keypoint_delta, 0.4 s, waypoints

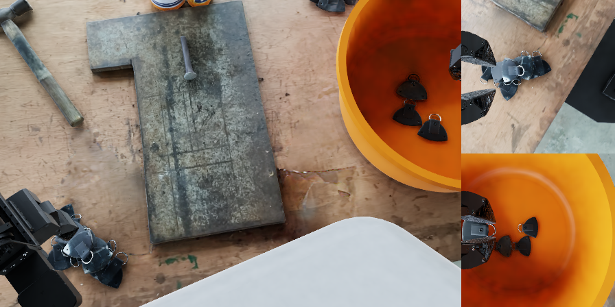R 363 693 348, 0 100 2, -97 0 25, 19. L -255 726 95, -1 100 0, -76 -1 -65, 32. Camera 839, 0 95 31, 100 0 0

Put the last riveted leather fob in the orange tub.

R514596502481500501519500492 L500500500497500497503500503
